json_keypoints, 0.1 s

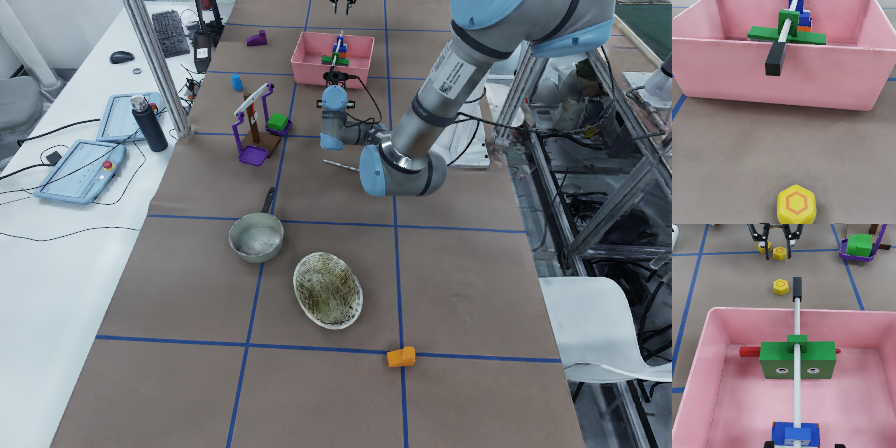R 411 -540 210, 7 56 -82, 99 -11 1, 44. L 417 -111 64, 2 -74 -67, -100 -2 0, 46. Camera 366 1136 1015, 2 -59 -81, -100 -4 0
{"right": {"points": [402.4, -607.1, 308.7, 378.9, -536.2, 209.5, 442.1, -543.1, 210.1]}, "left": {"points": [414.4, -21.5, 144.6, 383.6, -111.2, 64.1, 449.6, -109.8, 64.3]}}

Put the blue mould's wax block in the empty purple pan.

{"right": {"points": [402.5, -607.3, 308.6, 378.7, -536.3, 209.5, 442.4, -543.1, 210.1]}, "left": {"points": [414.8, -24.1, 143.8, 383.9, -113.9, 63.3, 449.9, -112.3, 63.4]}}
